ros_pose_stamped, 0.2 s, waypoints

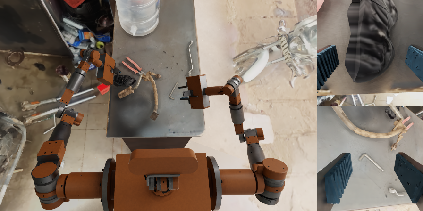R 449 -129 184, 30 56 -77, 88 15 45, 50. L 618 239 37, -2 -42 -91, -100 4 0, 80. Camera -9 14 1246, 34 -2 -94, -2 -100 1
right_pose: {position: {x: 0.4492, y: -0.1292, z: 0.1839}, orientation: {x: -0.562, y: -0.756, z: -0.332, w: 0.049}}
right_gripper: {position: 0.0502}
left_pose: {position: {x: 0.6177, y: 0.2387, z: 0.0373}, orientation: {x: 0.675, y: -0.705, z: 0.151, w: 0.155}}
left_gripper: {position: 0.0798}

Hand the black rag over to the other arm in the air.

right_pose: {position: {x: 0.4492, y: -0.1291, z: 0.1840}, orientation: {x: -0.562, y: -0.756, z: -0.332, w: 0.049}}
right_gripper: {position: 0.0492}
left_pose: {position: {x: 0.6180, y: 0.2387, z: 0.0316}, orientation: {x: 0.674, y: -0.706, z: 0.150, w: 0.158}}
left_gripper: {position: 0.0797}
